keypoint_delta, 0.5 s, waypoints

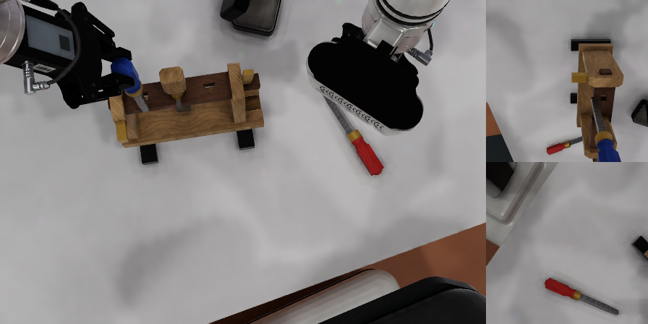R 134 703 230, 1 100 0, -81 0 59, 34. L -115 597 200, 49 87 7, -15 1 99, 20. Camera 923, 0 98 18, 100 0 0

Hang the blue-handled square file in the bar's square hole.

R500500500503500497496500502 L500496516501500481496501520
